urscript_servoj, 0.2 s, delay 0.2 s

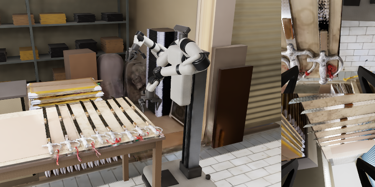R joints 47 80 107 -133 21 -66 -89, 295 -273 333, 56 7 -82, 8 99 14, 89. L joints -54 74 -75 -140 -6 58 -58, 302 187 113, -1 2 -100, -100 -2 1, 89. Camera 934 1689 819, -33 -88 -34, -94 35 0
servoj([0.8183, 1.3919, 1.8603, -2.3208, 0.3740, -1.1527, -1.5526]) # right
rq_move(2) # right
servoj([-0.9502, 1.2840, -1.3146, -2.4515, -0.1069, 1.0158, -1.0054]) # left
rq_move(3) # left

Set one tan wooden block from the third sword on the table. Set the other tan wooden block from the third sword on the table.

servoj([0.6548, 1.3329, 1.5962, -2.2187, 0.2625, -1.1371, -1.5035]) # right
